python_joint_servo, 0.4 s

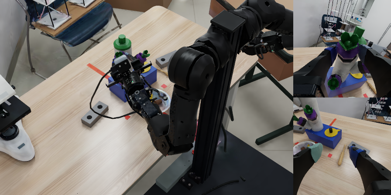R joints -58 42 10 115 31 7 25, 210 -196 210, 89 35 -30, 36 -93 -1, 49. L joints 3 -23 21 98 -35 -7 -12, 341 73 251, 89 -45 8, -45 -84 31, 38. Camera -372 735 1126, 45 -50 -74, -74 -67 0
right.servo_j([-1.016, 0.737, 0.183, 2.005, 0.536, 0.123, 0.428])
right.gripper.move(0.049)
left.servo_j([0.056, -0.405, 0.367, 1.707, -0.619, -0.116, -0.208])
left.gripper.move(0.038)

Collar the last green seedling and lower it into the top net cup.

right.gripper.move(0.050)
left.servo_j([0.034, -0.380, 0.386, 1.657, -0.598, -0.122, -0.232])
left.gripper.move(0.000)
